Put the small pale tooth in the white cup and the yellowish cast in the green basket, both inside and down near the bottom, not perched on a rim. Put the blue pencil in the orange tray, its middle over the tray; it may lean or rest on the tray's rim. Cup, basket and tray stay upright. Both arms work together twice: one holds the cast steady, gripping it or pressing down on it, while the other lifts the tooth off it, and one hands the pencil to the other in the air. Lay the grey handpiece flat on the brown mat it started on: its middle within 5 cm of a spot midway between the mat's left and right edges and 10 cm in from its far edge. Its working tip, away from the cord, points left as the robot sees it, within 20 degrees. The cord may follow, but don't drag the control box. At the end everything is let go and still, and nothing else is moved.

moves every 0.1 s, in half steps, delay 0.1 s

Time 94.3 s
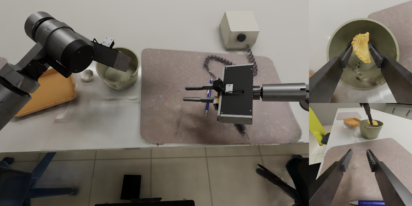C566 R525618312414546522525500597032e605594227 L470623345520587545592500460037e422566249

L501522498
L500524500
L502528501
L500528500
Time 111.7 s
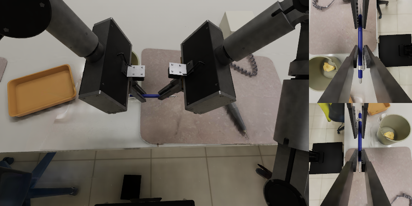C566 R505598300445583500502501600007e554573245 L495600300540592499499500400012e418556255

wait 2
R500500500500500500523
R500500500502500501523
R500500500500500500515
hold
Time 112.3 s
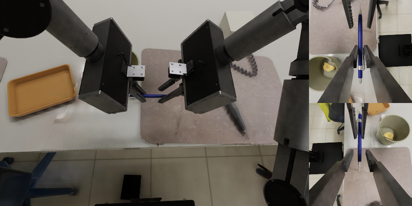C566 R505598300445583500502501600029e554573245 L495600300540592499499500400012e418556255

hold
hold
hold
R510484499500500500525
R521470501500500500525
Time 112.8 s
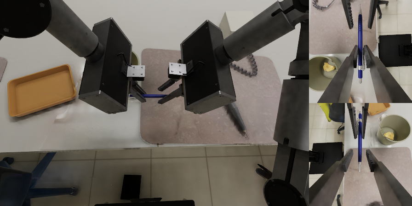C566 R505597300445583500501501600035e554573245 L495600300540592499499500400012e418556255

R532462502501500498515
R543458499
R538466500
R529476502
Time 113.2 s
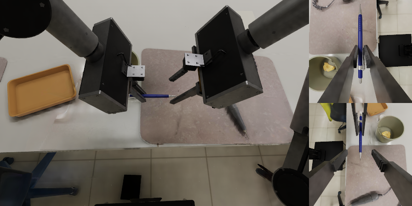C566 R512590300446584500501501600055e557570249 L495600300540592499499500400012e418556255

R514488500
R504496500
hold
hold
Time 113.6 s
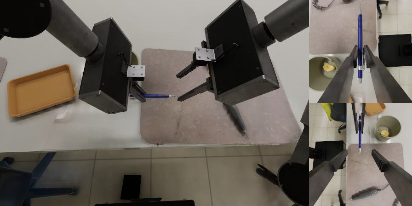C566 R515587300446584500502501600055e559569250 L495600300540592499499500400012e417556255

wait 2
L481506511498498499490e493502500
L436520540497490498490e468516501
L374538571497482498490e439530499
L314554587497476498490e414540493
L268566585498472499490e399546483
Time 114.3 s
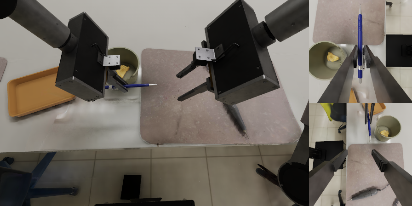C566 R515587300446584500502501600055e559569250 L476605312543590502507499400012e409560254

L241568567499468502490e392544476
L236562542501468503490e396536469
L258550519502472504490e409528468
L307536501500478504490e432518473
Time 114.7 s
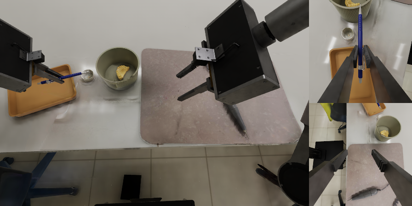C566 R515587300446584500502501600055e559569250 L422618325540591512529500404012e389569250

L385520495500488504490e460508484
L456508498e484504492
L493500500
hold
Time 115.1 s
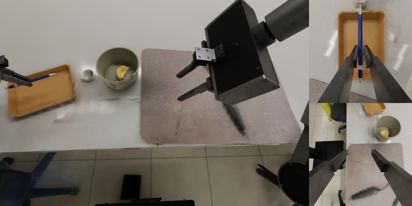C566 R515587300446584500502501600055e559569250 L400622324537592515537501407012e380571246

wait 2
L500512500
L500524500
L499530497
L501528498
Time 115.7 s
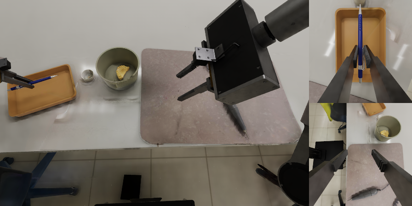C566 R515587300446584500502501600055e559569250 L400625324537592515536500407012e380571246

L500516500
L500518500
L500524500
L501524498
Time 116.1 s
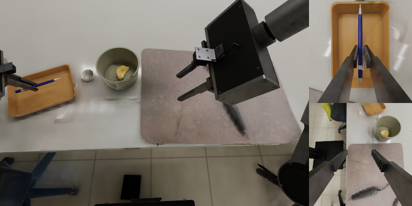C566 R515587300446584500502501600055e559569250 L401629324537592515536500407012e380573245

L500520500
L500516500
L500516500
L500516500
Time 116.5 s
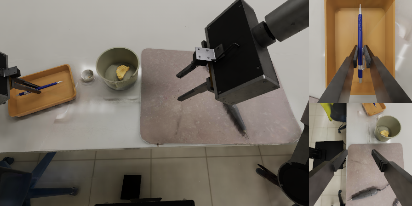C566 R515587300446584500502501600055e559569250 L401634324537592514536500407012e380574244

L500510500500500500515
L500502500500500500515
L500500500500500500509
hold
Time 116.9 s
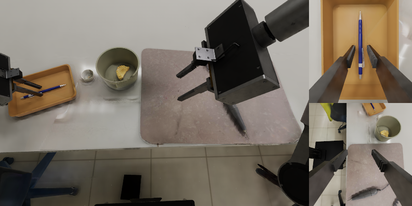C566 R515587300446584500502501600055e559569250 L401635324537592514536500407026e380574244

hold
hold
L499470497
L499440497
L497424475
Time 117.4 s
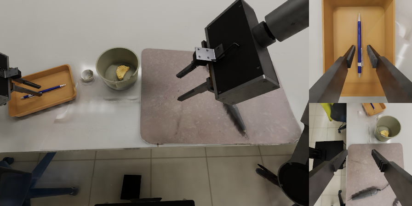C566 R515587300446584500502501600055e559569250 L401632323537592514536500407026e380574244

L495414452
L495428456
L494452461
L497474482
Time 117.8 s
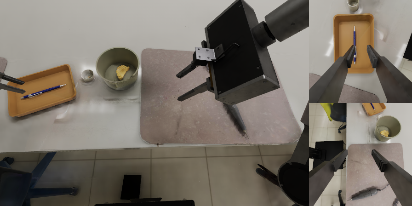C566 R515587300446584500502501600055e559569250 L400615316537592515536501407026e379575243

L499494497
hold
hold
R507506504498506499500e501504498
R524524515490522494500e506506499
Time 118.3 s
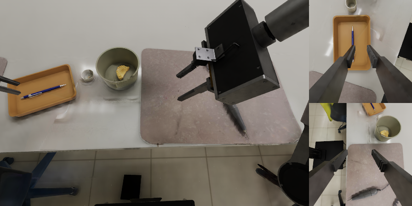C566 R516587301446584500502501600055e559569250 L400613314537592515536501407026e379575243

R549546527481540488500e511508498
R574564533475554484500e514510497
R593576533469566478500e518512497
R610584528468572472500e520512498
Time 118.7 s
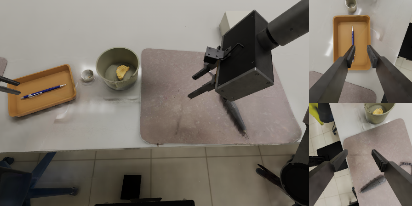C566 R528597306456590503536514592055e561571250 L400613314537592515536501407026e379575243

R621586518471574472500e521514497
R625582509473574471500e520514494
R618572497475566472500e519512496
R601558491480556475500e517510496
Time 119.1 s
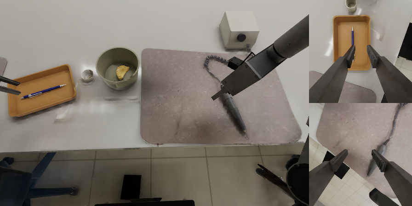C566 R553615310477597501582518554055e565574249 L400613314537592515536501407026e379575243

R580542490487542480500e512508496
R548524492493524488500e508504498
R517508496498508496500e503502499
hold
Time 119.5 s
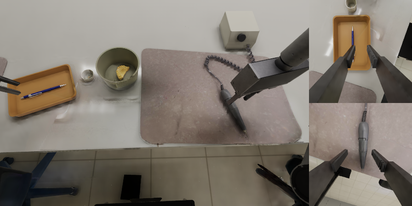C566 R567623308489599497595511529055e567575249 L400613314537592515536501407026e379575243

hold
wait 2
R502526504e503506495
R506574506e505522484
R503582502e507524481
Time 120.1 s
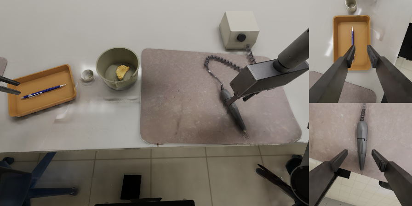C566 R568628309489599497595511529055e568576248 L400613314537592515536501407026e379575243

R503540499e504512490
R501508498
hold
hold
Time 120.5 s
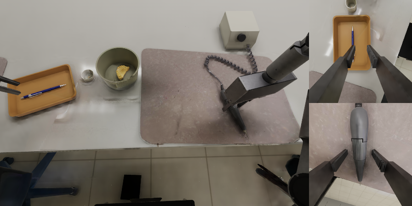C566 R568637308489599496595512529055e569579245 L400613314537592515536501407026e379575243

hold
R500500500500498500491
R500500500500498500491
R500500500500500500483
R500500500500500500483
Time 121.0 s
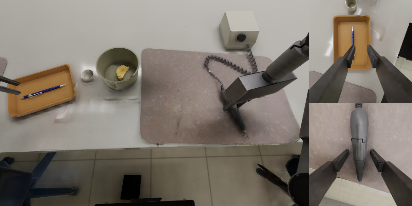C566 R568637308489599496595512529044e569579245 L400613314537592515536501407026e379575243

R500500500500500500483
R500500500500500500483
R500500500500500500483
R500500500500500500483
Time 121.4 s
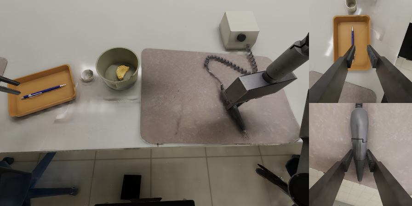C566 R568637308489599496595512529028e569579245 L400613314537592515536501407026e379575243

R500500500500500500491
R500500500500500500491
R500474504500500500491
R497448508
